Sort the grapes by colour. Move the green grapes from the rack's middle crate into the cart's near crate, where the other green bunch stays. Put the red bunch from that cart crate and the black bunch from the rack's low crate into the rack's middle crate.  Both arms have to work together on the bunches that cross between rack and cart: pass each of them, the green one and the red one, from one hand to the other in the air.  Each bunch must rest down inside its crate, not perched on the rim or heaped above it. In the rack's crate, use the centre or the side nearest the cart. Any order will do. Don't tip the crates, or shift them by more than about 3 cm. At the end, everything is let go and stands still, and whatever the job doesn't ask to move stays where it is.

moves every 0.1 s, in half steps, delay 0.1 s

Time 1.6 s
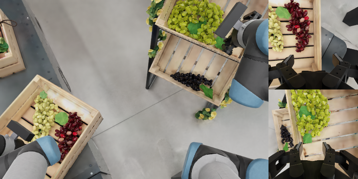C566 R582642366511575565550439561045 L410708275521598502583483447085

R521514519510482490500 L438692525506522485500
R510510507503490495500 L453650518505518489500
R504508501 L464614514503514492500
R501508498 L478574507502508494500
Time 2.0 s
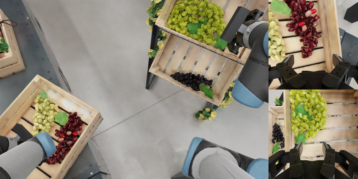C566 R586643369508571570540433562045 L402733279528596502576479438085

R501508498 L488544504501504496500
R501508498 L494524501
R501506498 L498514499
L500508497
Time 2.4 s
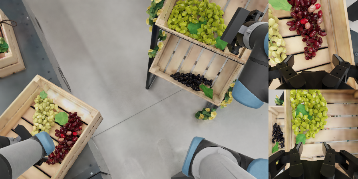C566 R586644369508571570540433563045 L400738280529596502575479437085

L500506497
L502504497
L501502498
hold
